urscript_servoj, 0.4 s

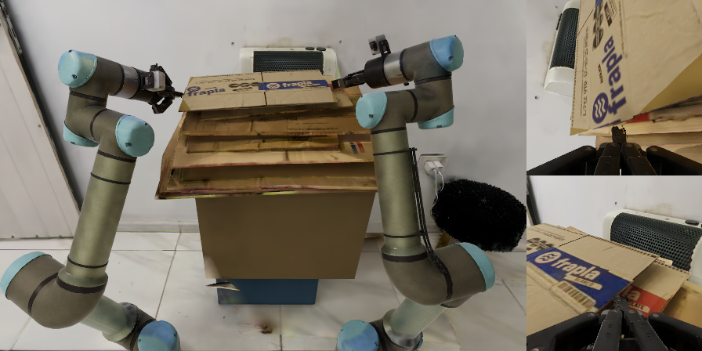R joints -75 -78 -45 -86 115 -192, 381 -226 889, 66 61 -44, 67 -74 0, 1. L joints 58 -112 55 -96 -90 -107, 363 234 861, 75 -47 -47, -54 -2 -84, 0. Camera -564 1 1213, 83 -1 -56, -1 -100 1
servoj([-1.3082, -1.3673, -0.7879, -1.4993, 2.0002, -3.3549]) # right
rq_move(253) # right
servoj([1.0139, -1.9484, 0.9639, -1.6827, -1.5695, -1.8682]) # left
rq_move(255) # left

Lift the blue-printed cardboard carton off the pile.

rq_move(255) # right
servoj([0.9898, -1.9504, 0.9629, -1.6774, -1.5476, -1.8801]) # left
